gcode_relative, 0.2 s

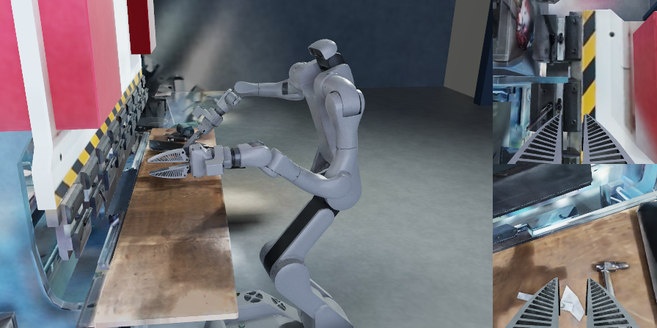R 300 -596 100, 68 -8 -73, -36 -90 -24, 40. L 524 297 338, 100 0 -3, 3 0 100, 30. Base. Camera 610 1672 838, -25 -91 -34, -96 27 0

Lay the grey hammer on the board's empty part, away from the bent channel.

T1 G91 G1 X-7.2 Y-7.6 Z-1.0 A-2.7 B1.1 C0.1 S41.6
T2 G91 G1 X0.1 Y10.3 Z10.9 A0.1 B-0.5 C0.8 S32.2
